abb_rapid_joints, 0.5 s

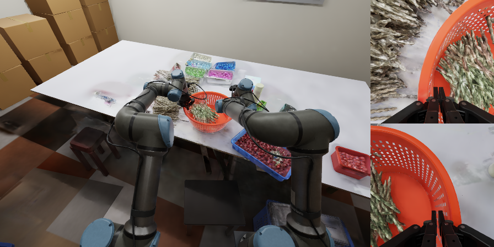R joints -80 -128 -79 -40 88 10, 821 -300 816, 41 2 -91, -1 -100 -3, 7. L joints -98 -140 -53 -67 79 -10, 823 10 809, 17 -23 -96, 1 -97 23, 5. Camera -109 -2 1603, 70 2 -72, 4 -100 0
T_ROB_R: MoveAbsJ [-79.7,-128.1,-79.4,-39.6,88.3,10.3], vmax, fine, tool0;
T_ROB_R: g_MoveTo 6.8;
T_ROB_L: MoveAbsJ [-97.6,-140.2,-52.6,-67.1,78.9,-9.9], vmax, fine, tool0;
T_ROB_L: g_MoveTo 4.6;

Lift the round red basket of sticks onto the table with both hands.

T_ROB_R: MoveAbsJ [-79.7,-128.6,-79.5,-39.1,88.3,10.3], vmax, fine, tool0;
T_ROB_R: g_MoveTo 0.0;
T_ROB_L: MoveAbsJ [-97.6,-140.2,-53.1,-66.6,78.9,-9.9], vmax, fine, tool0;
T_ROB_L: g_MoveTo 0.0;
